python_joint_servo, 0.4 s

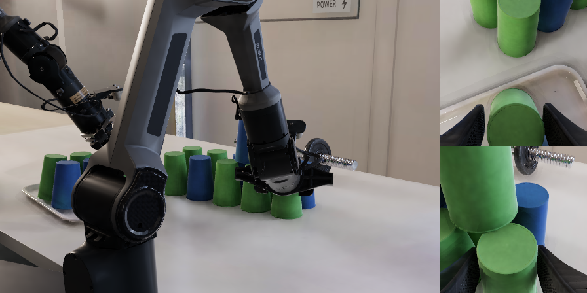R joints -2 116 -38 -40 -52 14, 429 -214 60, 78 45 -44, 50 -87 0, 49. L joints -39 88 -38 15 11 -23, 286 100 86, 48 -26 -84, -48 -88 0, 50. Camera -298 -728 321, 71 67 -21, 68 -73 0
right.servo_j([-0.040, 2.032, -0.670, -0.698, -0.906, 0.253])
right.gripper.move(0.049)
left.servo_j([-0.678, 1.538, -0.671, 0.258, 0.184, -0.403])
left.gripper.move(0.050)

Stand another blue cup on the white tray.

right.gripper.move(0.045)
left.servo_j([-0.676, 1.458, -0.825, 0.091, 0.411, -0.218])
left.gripper.move(0.060)
